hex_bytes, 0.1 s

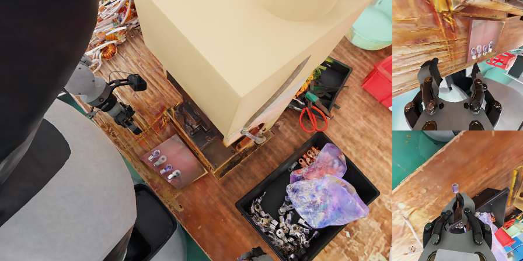R 150 901 -59, -20 94 28, -16 -32 93, 1. L -195 877 320, 44 87 -23, 54 -47 -70, 70. Camera 954, 0 95 32, 100 0 0

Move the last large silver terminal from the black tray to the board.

7F27F77FE8147F2A4BFFF8008008008008008006B2
